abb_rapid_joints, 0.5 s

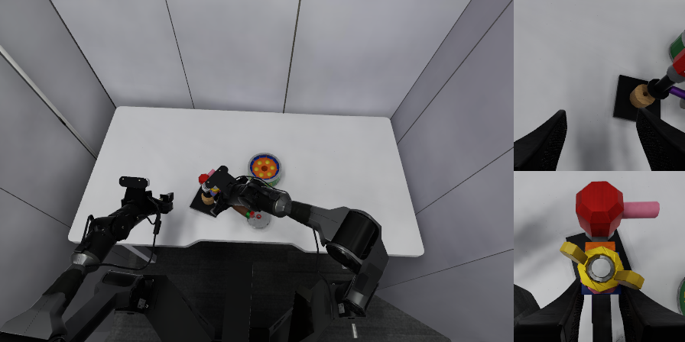R joints 55 107 -72 -3 24 3, 276 82 137, 35 47 -81, 81 -59 1, 29. L joints -6 52 -23 -17 19 11, 251 259 170, 68 -18 -71, -12 -98 13, 61. Camera -89 -22 936, 50 -1 -87, 2 -100 2
T_ROB_R: MoveAbsJ [55.3,106.7,-72.3,-2.6,24.1,3.0], vmax, fine, tool0;
T_ROB_R: g_MoveTo 28.7;
T_ROB_L: MoveAbsJ [-6.2,51.9,-22.6,-16.6,18.8,11.3], vmax, fine, tool0;
T_ROB_L: g_MoveTo 61.1;

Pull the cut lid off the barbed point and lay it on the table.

T_ROB_R: MoveAbsJ [55.5,106.6,-73.2,-3.5,23.2,3.1], vmax, fine, tool0;
T_ROB_R: g_MoveTo 0.0;
T_ROB_L: g_MoveTo 60.0;
